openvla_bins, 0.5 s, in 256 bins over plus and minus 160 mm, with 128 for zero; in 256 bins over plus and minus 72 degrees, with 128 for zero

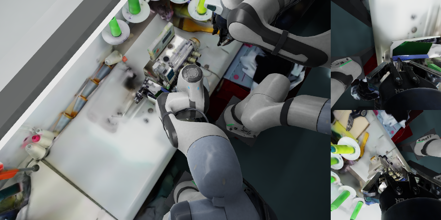R 216 -298 821, 0 21 98, 35 92 -19, 52. L 90 -49 977, 1 21 98, -82 -56 12, 23. Camera 1098, 0 -21 -98

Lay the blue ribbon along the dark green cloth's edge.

128 128 128 128 128 128 149 131 121 90 128 128 128 112
